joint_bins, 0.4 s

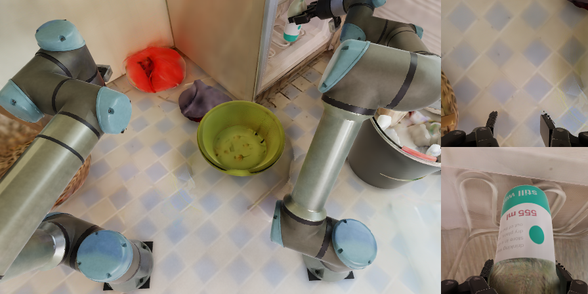R joints 67 -54 74 -136 -40 -58, 852 -309 257, 55 60 -58, -74 67 -1, 67. L joints 68 -116 117 -91 -90 167, 334 317 274, 1 0 -100, -16 -99 0, 49. Camera -120 28 918, 50 -2 -86, -4 -100 0

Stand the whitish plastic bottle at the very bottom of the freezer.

131 132 124 126 127 132 79 128 128 128 128 128 128 142
